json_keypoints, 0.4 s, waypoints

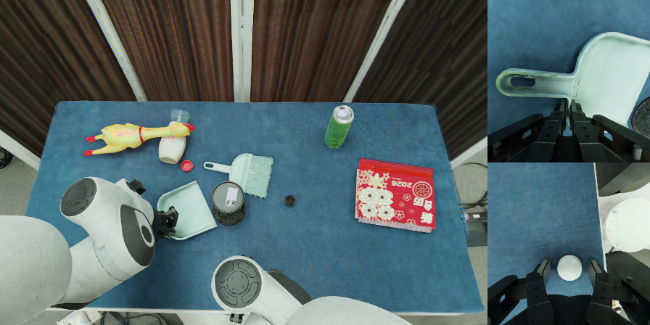R 245 -16 23, 0 0 -100, -99 15 0, 48. L 370 174 29, 1 -23 -97, 64 -75 19, 5. Camera 221 -31 873, 38 3 -93, 4 -100 -1
{"right": {"points": [244.6, -15.2, 142.8, 278.2, -20.6, 22.8, 211.0, -10.7, 22.7]}, "left": {"points": [368.3, 202.2, 146.0, 377.5, 165.1, 31.6, 361.7, 183.6, 27.0]}}

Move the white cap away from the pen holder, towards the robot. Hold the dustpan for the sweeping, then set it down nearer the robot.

{"right": {"points": [249.2, -14.6, 190.7, 282.1, -18.9, 70.5, 214.9, -9.9, 70.9]}, "left": {"points": [368.9, 202.1, 145.7, 376.3, 166.6, 30.8, 363.3, 181.6, 27.1]}}
